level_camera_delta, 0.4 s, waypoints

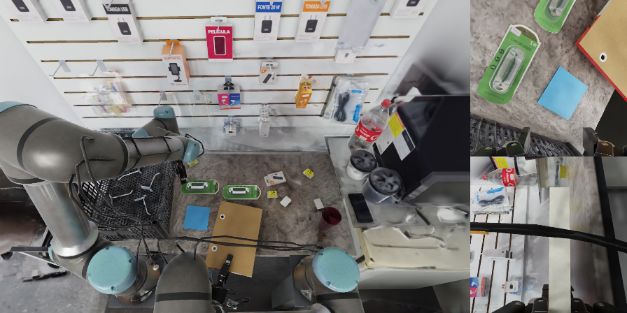R -26 1110 230, 34 0 94, -1 100 0, 17. L -235 960 527, 8 92 -37, 46 -37 -81, 62. Camera 1162, 0 83 55, 100 0 0

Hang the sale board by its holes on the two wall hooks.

R583408487547512502483 L500500500500500500499
